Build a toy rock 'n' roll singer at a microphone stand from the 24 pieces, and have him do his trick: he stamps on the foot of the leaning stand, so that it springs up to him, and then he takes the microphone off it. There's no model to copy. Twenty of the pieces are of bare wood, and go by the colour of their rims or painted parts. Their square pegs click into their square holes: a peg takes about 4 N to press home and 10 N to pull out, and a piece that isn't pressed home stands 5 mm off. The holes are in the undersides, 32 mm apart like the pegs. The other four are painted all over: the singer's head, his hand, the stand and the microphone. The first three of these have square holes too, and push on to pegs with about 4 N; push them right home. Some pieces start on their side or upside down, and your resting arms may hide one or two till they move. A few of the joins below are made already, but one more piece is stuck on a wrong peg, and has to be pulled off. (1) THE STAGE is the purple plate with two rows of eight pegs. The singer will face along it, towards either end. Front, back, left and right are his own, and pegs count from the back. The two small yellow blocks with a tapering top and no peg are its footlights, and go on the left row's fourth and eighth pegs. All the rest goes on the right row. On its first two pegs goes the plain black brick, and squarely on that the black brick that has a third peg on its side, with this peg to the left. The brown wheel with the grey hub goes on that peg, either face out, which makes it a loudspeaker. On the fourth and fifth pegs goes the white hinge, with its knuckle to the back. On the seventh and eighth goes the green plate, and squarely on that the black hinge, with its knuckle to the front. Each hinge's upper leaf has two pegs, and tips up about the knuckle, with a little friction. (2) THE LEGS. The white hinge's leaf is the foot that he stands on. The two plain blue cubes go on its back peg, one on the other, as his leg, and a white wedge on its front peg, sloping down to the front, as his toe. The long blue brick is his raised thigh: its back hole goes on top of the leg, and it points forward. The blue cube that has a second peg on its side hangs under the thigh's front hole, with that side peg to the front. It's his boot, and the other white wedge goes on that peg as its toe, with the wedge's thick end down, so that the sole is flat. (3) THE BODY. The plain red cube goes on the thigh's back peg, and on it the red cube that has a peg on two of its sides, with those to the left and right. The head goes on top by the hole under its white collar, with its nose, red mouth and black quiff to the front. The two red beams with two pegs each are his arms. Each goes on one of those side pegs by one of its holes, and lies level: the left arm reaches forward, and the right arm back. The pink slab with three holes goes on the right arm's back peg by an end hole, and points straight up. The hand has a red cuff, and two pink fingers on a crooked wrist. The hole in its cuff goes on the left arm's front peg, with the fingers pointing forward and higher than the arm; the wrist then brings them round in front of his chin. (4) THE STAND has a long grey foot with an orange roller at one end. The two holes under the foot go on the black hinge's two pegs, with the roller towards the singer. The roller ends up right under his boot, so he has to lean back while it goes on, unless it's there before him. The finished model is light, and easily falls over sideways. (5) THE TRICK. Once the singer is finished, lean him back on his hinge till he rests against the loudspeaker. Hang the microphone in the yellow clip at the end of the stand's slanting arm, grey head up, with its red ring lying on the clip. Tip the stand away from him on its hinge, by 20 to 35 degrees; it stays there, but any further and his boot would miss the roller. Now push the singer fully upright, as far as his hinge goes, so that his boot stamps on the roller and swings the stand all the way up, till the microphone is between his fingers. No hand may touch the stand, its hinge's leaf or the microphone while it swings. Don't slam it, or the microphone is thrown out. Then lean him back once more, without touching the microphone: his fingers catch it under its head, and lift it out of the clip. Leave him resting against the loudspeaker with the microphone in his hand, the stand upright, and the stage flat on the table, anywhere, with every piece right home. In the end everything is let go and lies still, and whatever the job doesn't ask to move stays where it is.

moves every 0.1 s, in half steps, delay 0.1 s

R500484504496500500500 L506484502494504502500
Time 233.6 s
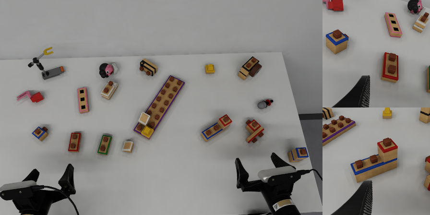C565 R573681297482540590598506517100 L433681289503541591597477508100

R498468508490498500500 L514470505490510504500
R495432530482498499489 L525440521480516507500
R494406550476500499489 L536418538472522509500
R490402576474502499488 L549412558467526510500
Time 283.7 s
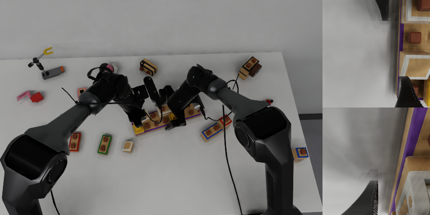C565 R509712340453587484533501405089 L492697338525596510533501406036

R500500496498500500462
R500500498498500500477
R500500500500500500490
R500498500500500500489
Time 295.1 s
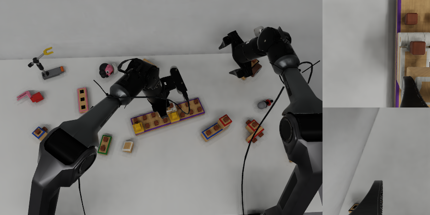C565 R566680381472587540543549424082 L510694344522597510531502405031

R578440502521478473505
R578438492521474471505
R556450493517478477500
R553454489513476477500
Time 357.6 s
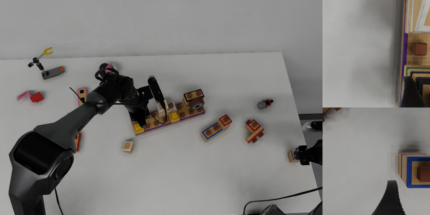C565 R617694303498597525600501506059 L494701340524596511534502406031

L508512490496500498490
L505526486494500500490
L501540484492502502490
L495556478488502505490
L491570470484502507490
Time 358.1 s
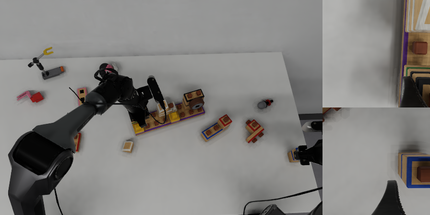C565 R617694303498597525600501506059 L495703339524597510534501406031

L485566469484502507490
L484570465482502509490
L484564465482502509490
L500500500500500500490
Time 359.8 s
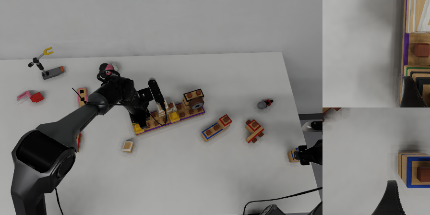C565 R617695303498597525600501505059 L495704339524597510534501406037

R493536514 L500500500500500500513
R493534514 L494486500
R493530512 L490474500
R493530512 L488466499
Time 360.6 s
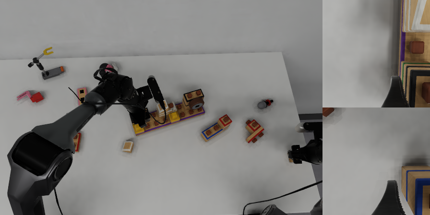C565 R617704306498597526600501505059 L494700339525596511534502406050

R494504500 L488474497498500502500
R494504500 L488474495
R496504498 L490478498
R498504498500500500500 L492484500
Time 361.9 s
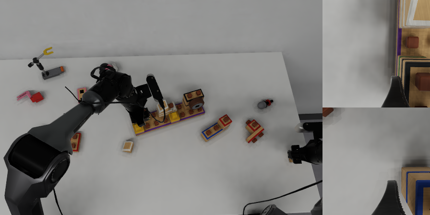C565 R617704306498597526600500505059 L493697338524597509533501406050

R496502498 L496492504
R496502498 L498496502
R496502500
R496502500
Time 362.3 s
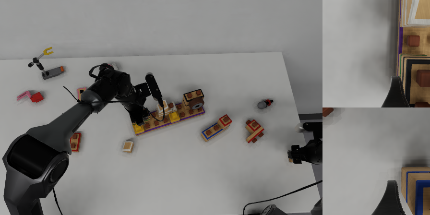C565 R617704306498597526600500505059 L493696339524597510533501406050

R496502500
R496502498500500500461
R496502498500500500461
R496502500500500500477
R496502500500498500490
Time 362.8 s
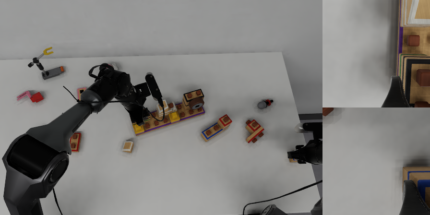C565 R617704306498597526600500505031 L493696339524597510534501406050

R496502500500500500490
R496500500500500500490
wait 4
R500488498 L488496497498498498500
R504474498500500498490 L476494497
R500458500 L450494504496494498500
R498446502500496498490 L432498505496492500500
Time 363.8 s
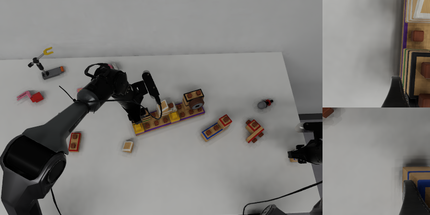C565 R617702306499596526600500504031 L489694340524596511536501407050

R496442504 L424502508496490500500
R472444507496492500490 L422502508498490500500
R447448509494490502490 L421504510500488498500
R433452509494490502490 L423504510502488498500
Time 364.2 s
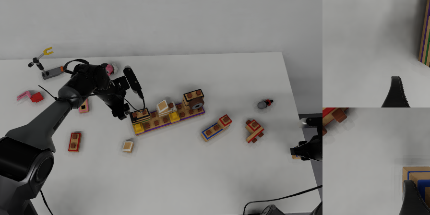C565 R613694307498597525600500508031 L475693342522597512543501410050

R431454515494490502490 L422504506502488498500
R431456523492490500490 L420504502502488498500
R433456527492488500490 L422504502502488498500
R434458533494490498490 L422506498502488498505
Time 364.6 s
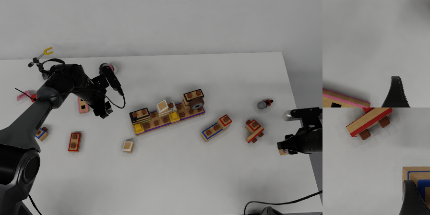C565 R600688310494598520599503515031 L460693343521597514551501414050

R436460537494492496490 L420506496500488498505
R438462541496492496490 L420506492500488498500
R440466545496494496490 L420506488500486500500
R440468547496494496490 L423508482500486500500
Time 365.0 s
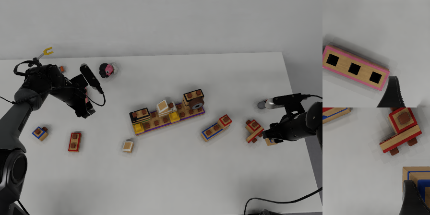C565 R588682317494598517598502521031 L445693342520597515558501419055

R440468549498494496490 L423508480502486498500
R438470549500496496490 L423510476502486498500
R438470549502496496490 L423510474502486498500
R438472549502496496490 L425510474502486500500
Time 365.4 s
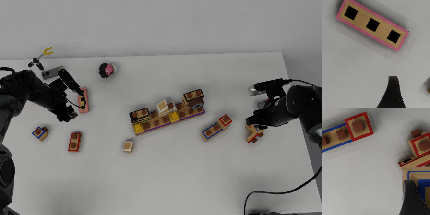C565 R577678325495598517597501524031 L431693338518597517566501424055

R436474547502496496490 L427510468502486500500
R434476547502496496490 L430512465502486498500
R432478545502496496490 L430512463502486498500
R430482543504498496490 L432514461502484498500
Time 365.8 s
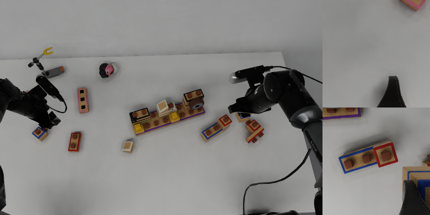C565 R565675332496598518596499527031 L418694332516597518572501431055

R428484543504498496490 L434516457504484500500
R430484541506498498490 L436516455504484500500
R428486539506498498490 L454532466502486498500
R424490536506498498490 L471546479502490498500
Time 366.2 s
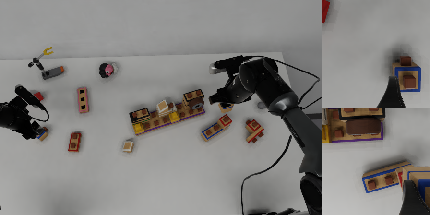C565 R553674339496598520596498529031 L406696324514597520579501439055

R424490534 L483554487502492498500
R424494532506498498490 L490542494
R423496528506498500490 L496528498
R423498526506498500490 L502518500
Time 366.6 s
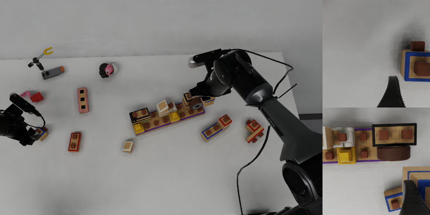C565 R539674344495597522595498531031 L404700323513597522581502441055

R421502526508500500490 L504516500
R421506524508500500490 L504516498
R425508522508500500490 L504516498
R449502518506500500490 L504516498
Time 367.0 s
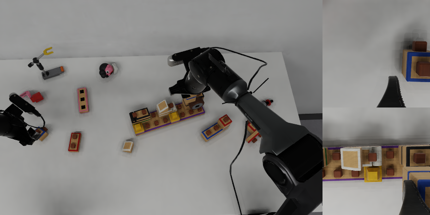C565 R525677347495597524595498532031 L404700323513597522581502441055

R465512516506500500490 L504514498
R473520515506500500490 L504514498
R475526515506500500490 L504512498
R477524513506498500490 L502510500
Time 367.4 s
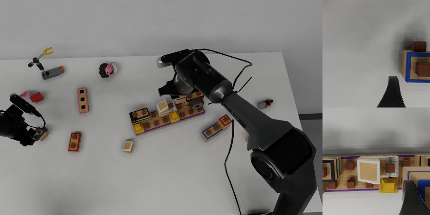C565 R520681348494597525595498532031 L404701323514597522581502441055

R484522509 L502510500
R492512508 L502510500
R494510504 L502508500
R494510502502500502490 L502508500
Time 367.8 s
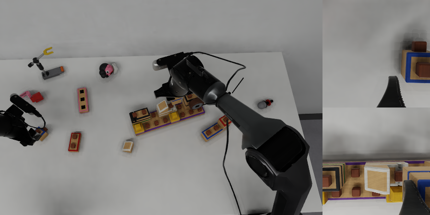C565 R518684349494596526595498532031 L404701323514597522581502441055

R492512500 L502506500
R490512500 L502506498
R488512497500500502490 L502506498
R490508498 L502506498
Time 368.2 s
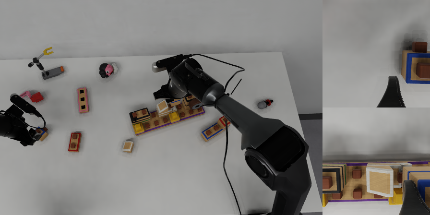C565 R517686348493596526595498533031 L404702323514597522581502441055

R494504500 L502506500
R494502502 L502506500
R496500502 L502504500
R496498502 L502504498
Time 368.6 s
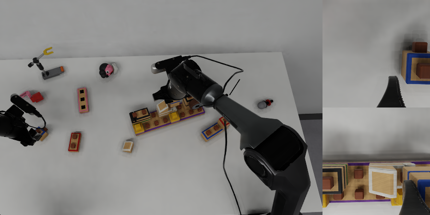C565 R517687348493596525595498533031 L404702323514597522581502441055

R496498502 L502504498
R496498502
R496498502
R496498502
R496498502
R496498500
R496498500
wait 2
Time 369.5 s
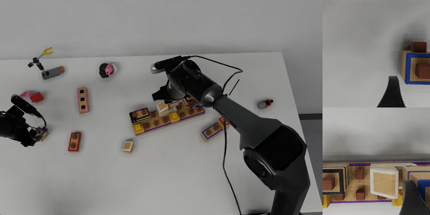C565 R516687348492596526595499533031 L404702323514597522581501441055

hold
R496502500500498502490
R494506498500496502490
R494510496
R494512494498496502490
R498512498
R504510502500498498490
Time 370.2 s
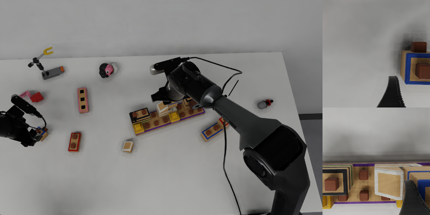C565 R515689348491596525594501533031 L404702323514597522581501441055

R506510502
R506512502
R504508502
R504506502
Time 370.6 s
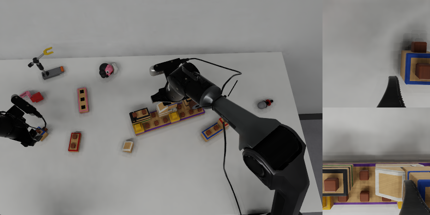C565 R515690348491596525594500533031 L404702323514597522581501441055

R504504500498500498490
R502502496
R502502496
R502502498
R502504498
R502502498
R502502498
R502502498
R502504498
R502502498
R502502498
R502502498
R502502498
R502502498
R502502498
R506502490496500498490
R511500483494500498490
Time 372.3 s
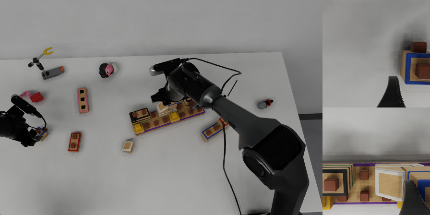C565 R515690347491596525594500533031 L404702323514597522581501441055

R511500483494500498490
R511500485
R510506494498500498490
R512516503
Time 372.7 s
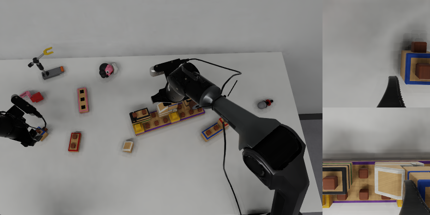C565 R516690347491597524594500533031 L404702323514597522581501441055

R516524501496502496490
R518534497494502494490
R518544491492502492490
R521548487490502490490
R523552485488502489490
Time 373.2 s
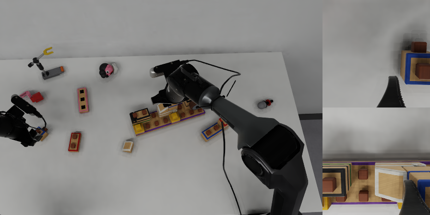C565 R516692347492597523594500533031 L404702323514597522581501441055

R525552483487502487490
R525550483488500489490
R523548483488500489490
R518532491494500494490
R514516497498502496490
R504508498500500500490
R494498500502498502490
R496500500
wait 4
R500500500
R500500500500500500520
R500500500500500500520
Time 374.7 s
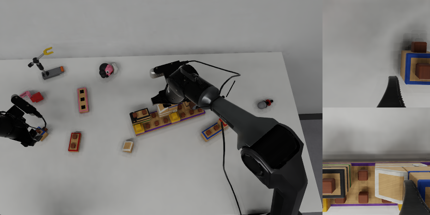C565 R516692347492597523594500533037 L404702323514597522581501441055

R500500500500500500512
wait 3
R500476498502498502500
R500452498504498502500
R502432490
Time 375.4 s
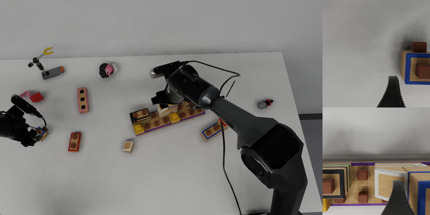C565 R516692347492597523594500533049 L404702323514597522581501441055

R505418486
R483410477506484504500
R463406468508472506500
R442424465510460508500
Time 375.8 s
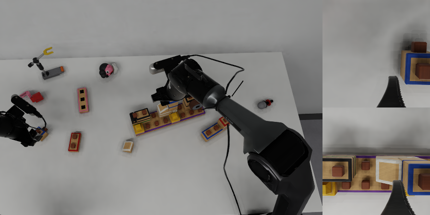C565 R514680344490596525592500539049 L404702323514597522581501441055

R432442463510454508500
R434470459508452506500
R436486455506452502500
R438498451506452502500
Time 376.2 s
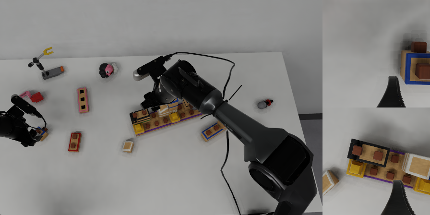C565 R503675337481595524579501562049 L404702323514597522581501441055

R438510449504452500500
R443522445502452500500
R445530443500452498500
R451542442500452498500
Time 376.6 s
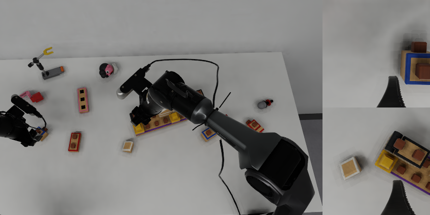C565 R493678328475595519559500580049 L404702323514597522581501441055

R455548440498454496500
R468536456500466498500
R474542459498470496500
R478548459498472496500
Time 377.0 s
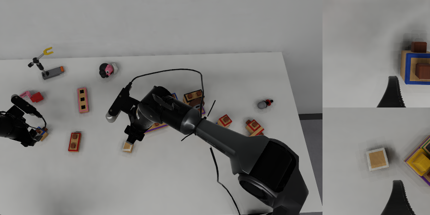C565 R487685319474596512541499591049 L404702323514597522581501441055

R478552459498472496500
R483538469498480498500
R485534481498486500500
R488530491498492500500
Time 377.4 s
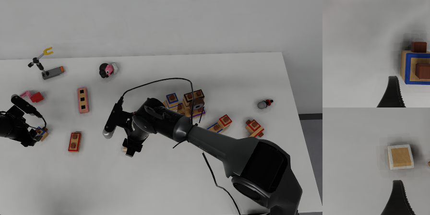C565 R485693313475597508529500596049 L404702323514597522581501441055

R488532495
R490528496500496500500
R492524496
R492518496500496502500
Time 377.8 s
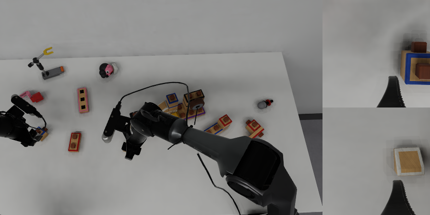C565 R484698313476597507527500596049 L404702323514597522581501441055

R492516496
R492516496
R494516496500496500500
R494514496
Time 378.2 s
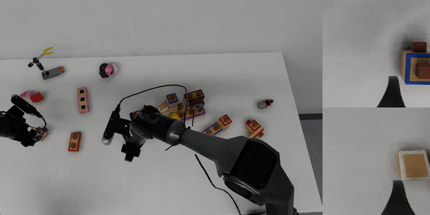C565 R483701312476597507526500597049 L404702323514597522581501441055

R496508498
hold
hold
hold
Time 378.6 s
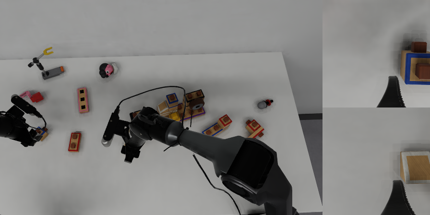C565 R483702312476597506525500597049 L404702323514597522581501441055

hold
R494516500 L508518506500502500500
R490532502 L512532511
R490536502 L514536511500504500500
R488532501498500502500 L512534511
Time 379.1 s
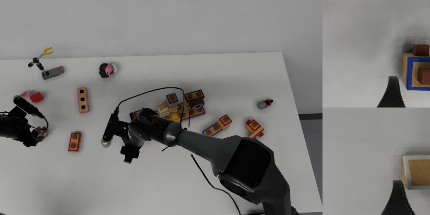C565 R482706312476597506525500597049 L405706323514597521581501441055

R486522503 L510528510
R486518505 L508524508
R486512507502500504500 L506520506
R484506509 L506518506
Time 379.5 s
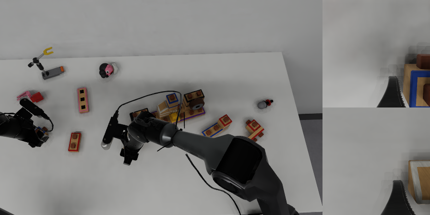C565 R481711312476597505525501597049 L406711324515597521580501441055

R484500509 L506514506
R488498505 L504508504
R490494506 L504504502
R496496504 L500502500
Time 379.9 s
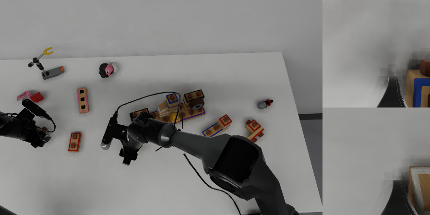C565 R480712313475597505525501597049 L407712325514597521580501441055

R500498502500500500500 L498502498
R502500500 L498500498
hold
hold
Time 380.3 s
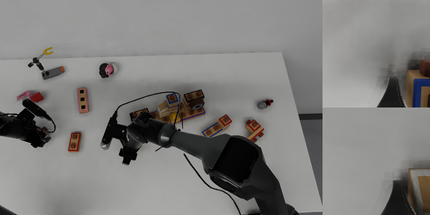C565 R479712313475597506525501597049 L407713325515597521580501440055

hold
hold
R502500500500500498470 L498500500500498500465
R502500500500502498470 L498500500500498500465
R502500500500502498484 L498500500500498500479
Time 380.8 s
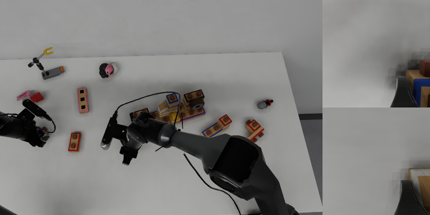C565 R480712313475597506525501597030 L407713325515597521580501440031

R502500498500500500490 L498500500500498500489
R502500498500500500490 L498500500500498500489
R502500500500500500490 L498500500500500500489
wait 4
R500478502 L498482500
R498454506504500502490 L496466502502500502490
R501430512504502502490 L502442502502502504490
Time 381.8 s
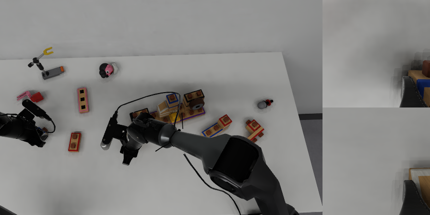C565 R480711312476597505524501597031 L406712325514597522580502440031

R503410520506504504490 L508424502502504504490
R512410543516508509490 L531428489504512504490
R523420557523512513490 L553436477506518506490
R531430572527514513490 L568446469508522506490
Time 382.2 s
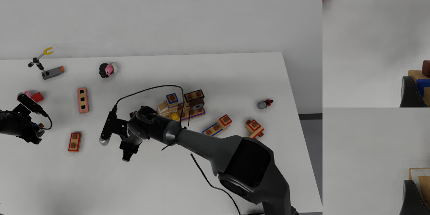C565 R482699315473596511526496597031 L409701325513596525577506437031

R534434574529514515490 L571452471512524507490
R535432572531514516490 L571454477516526509490
R533432568531512516490 L565454483518526509490
R535430566531512518490 L565456485518528509490
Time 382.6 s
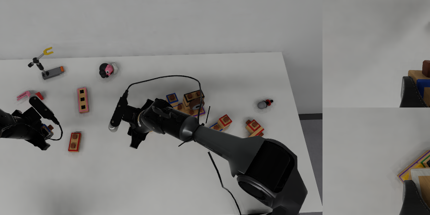C565 R488690326468591527533484593031 L421693320513595529568513428031

R537428564533510518490 L567458487518528509490
R533432556531510518490 L561464489518526509490
R536428552531508518490 L559464489518526507490
R538422550533506520490 L561464491520528507490
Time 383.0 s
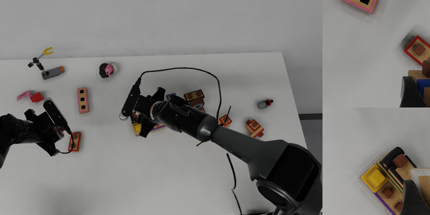C565 R494681334462582542539472588031 L432688317515592535556521420031

R534428544531506518490 L554468493518526507490
R536424538533504520490 L558466495518528505490
R540420534535502522490 L562462497520530505490
R533428528529500519490 L552466499518526505490
